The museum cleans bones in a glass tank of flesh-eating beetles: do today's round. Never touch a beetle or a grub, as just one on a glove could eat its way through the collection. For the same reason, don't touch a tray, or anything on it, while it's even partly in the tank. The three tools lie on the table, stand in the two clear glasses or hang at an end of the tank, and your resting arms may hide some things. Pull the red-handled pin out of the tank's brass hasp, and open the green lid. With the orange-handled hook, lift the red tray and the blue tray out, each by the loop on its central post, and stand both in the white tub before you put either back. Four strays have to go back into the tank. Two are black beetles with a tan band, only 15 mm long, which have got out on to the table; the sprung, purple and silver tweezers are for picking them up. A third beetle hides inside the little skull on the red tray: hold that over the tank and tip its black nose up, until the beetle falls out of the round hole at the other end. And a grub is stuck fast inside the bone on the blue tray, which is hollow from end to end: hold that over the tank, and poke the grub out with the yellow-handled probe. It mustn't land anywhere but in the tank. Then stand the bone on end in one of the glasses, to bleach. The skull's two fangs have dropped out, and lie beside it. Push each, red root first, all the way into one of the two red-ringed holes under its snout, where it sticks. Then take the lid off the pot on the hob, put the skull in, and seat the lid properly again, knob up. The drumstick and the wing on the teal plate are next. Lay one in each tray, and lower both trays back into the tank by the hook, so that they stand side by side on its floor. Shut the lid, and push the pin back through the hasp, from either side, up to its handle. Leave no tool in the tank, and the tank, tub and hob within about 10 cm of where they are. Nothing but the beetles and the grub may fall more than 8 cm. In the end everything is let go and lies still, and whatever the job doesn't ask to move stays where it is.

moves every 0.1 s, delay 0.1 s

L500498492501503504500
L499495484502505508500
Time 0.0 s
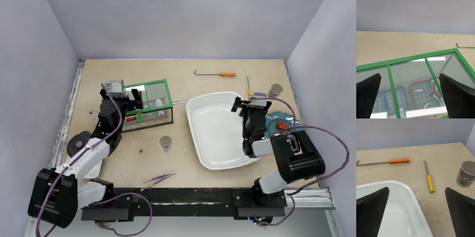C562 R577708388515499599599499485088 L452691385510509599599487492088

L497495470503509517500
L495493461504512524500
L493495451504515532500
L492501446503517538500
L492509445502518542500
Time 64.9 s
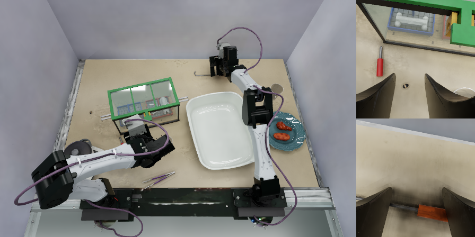C562 R556741454485563576598500520077 L462715346465544583591497540044

R505512468491504499500 L522456515531506513506
R505515468491504498500 L517458512527503510500
R506519464489504498500 L511464508521501507500
R507523461487504498500 L509468506517499505500
R507524460487504498500 L503473503513498503500
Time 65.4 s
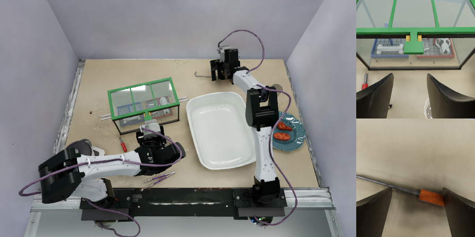C562 R556740444485568572598500519077 L472707350473516595596500528050

R506522462488504498500 L500477502510497501500
R506517464489504498500 L499487502506497500500
R505516465490504498500 L500494503503498500500
R506516467490504498500 L499496502
R506516470491504498500 L498497501
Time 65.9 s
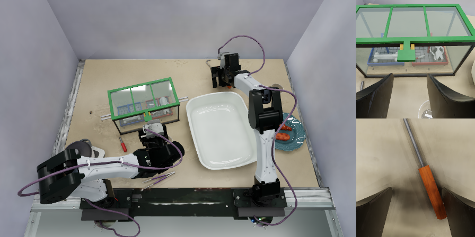C562 R557742433487575565598501519077 L474704351474510596597499526050

R506515477493504498500 L498497500
R505515483494504498500 L497498500
R504501494497504499500 L496498499
R503486502499504499500 L496498499
R507476504500504499500 L496498499
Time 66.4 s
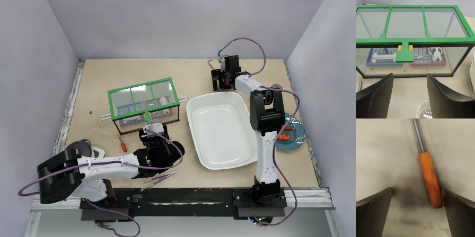C562 R557742428487577562598501519077 L475703352474510596597498526050

R511467507501503498500 L496498499
R509471503500502499500 L496498499
R507481499498501500500 L496498499
R506495496496501500500 L496498499
R506505494495501499500 L496498499
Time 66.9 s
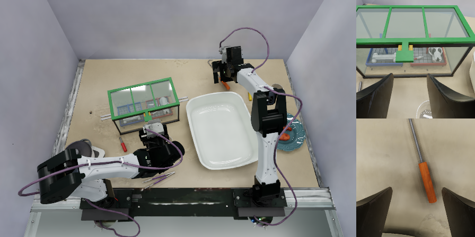C562 R557729431487575565598500519077 L475703352474510596597498526050

R502508494496500499500 L496498499
R498507495497499499500 L496499499
R498506497 L497499500
R501506498 L498499500
R500505498 L498499500
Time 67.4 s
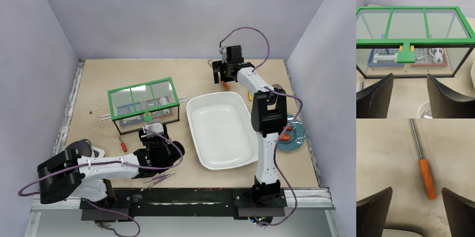C562 R557729430487576563598500520077 L474703351474509596596499527050

R500505499
R500505499
R500505499
R500505499
R500505499
R500505499
R500505499
R500505499
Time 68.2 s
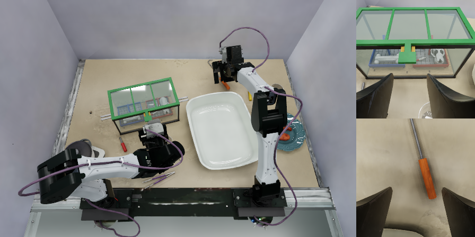C562 R557729430487577563598500520077 L474703351473509596596500527050

R500504500
R500504500
R500504500
R500505500
R500505499
R500505499 L498499506500501497500
R500505499 L495498512500501496500
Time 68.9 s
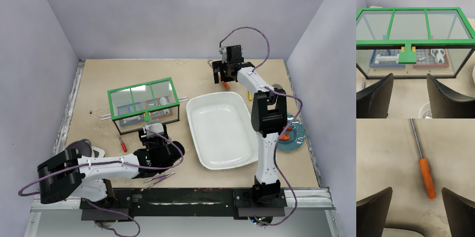C562 R557729430487577563598500520077 L474703351473508596596500528050

R500505499 L493501521500501497500
R500505499 L496500528500502496500
R500505500 L501498528500504496500
R500505499 L505498525500505496500
R501505500 L506498519500505497500
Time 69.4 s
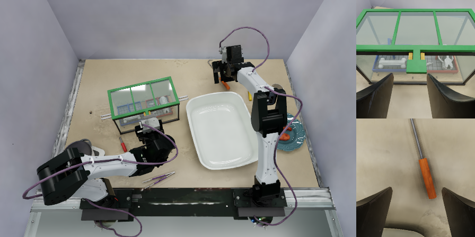C562 R557729430487577563598500520077 L469705358469508595595500531050

R501505500 L506498512500505497500
R501505500 L507499506500505499500
R501505500 L505500504500504500500
R501505500 L505501504500504500495
R501505500 L505501503499504499495
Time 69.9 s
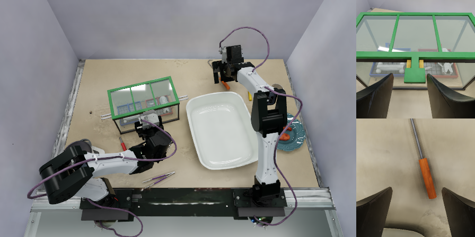C562 R557729430487577563598500520077 L468704361469508595595500531050

R501505500 L505500504500504499490
R501505500 L505499503500503498490
R500505500 L504499503500503499490
R500505500 L502499502499502499490
R500505500 L500499502499501500490
